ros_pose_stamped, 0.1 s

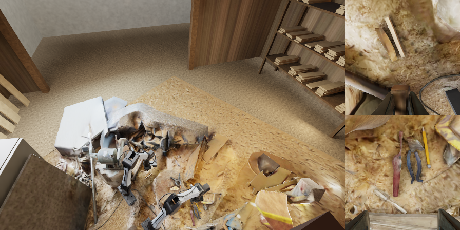R 407 -262 86, -4 2 -100, 89 -46 -4, 59. L 285 287 -13, -9 -1 -100, -36 -93 4, 15. Camera -72 -522 1662, 45 53 -72, 76 -65 0
right_pose: {position: {x: 0.4066, y: -0.2624, z: 0.0862}, orientation: {x: -0.854, y: -0.520, z: 0.012, w: 0.017}}
right_gripper: {position: 0.0594}
left_pose: {position: {x: 0.2848, y: 0.2872, z: -0.0135}, orientation: {x: 0.982, y: -0.184, z: -0.041, w: 0.014}}
left_gripper: {position: 0.0150}

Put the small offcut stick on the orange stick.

right_pose: {position: {x: 0.4098, y: -0.2641, z: 0.0970}, orientation: {x: -0.859, y: -0.513, z: -0.001, w: 0.004}}
right_gripper: {position: 0.0599}
left_pose: {position: {x: 0.3063, y: 0.2929, z: -0.0593}, orientation: {x: 0.969, y: -0.245, z: 0.002, w: -0.003}}
left_gripper: {position: 0.0103}
